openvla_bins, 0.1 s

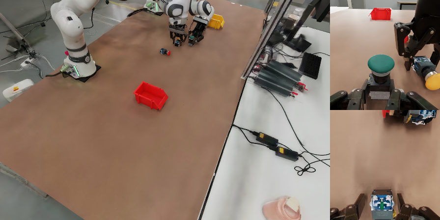R 99 -536 1469, -9 64 76, -93 -33 18, 58. L 216 -551 1479, -49 85 -18, -86 -45 22, 36. Camera 865, 6 -60 -80

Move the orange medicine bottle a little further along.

128 127 127 128 128 128 207 128 129 129 128 128 128 0
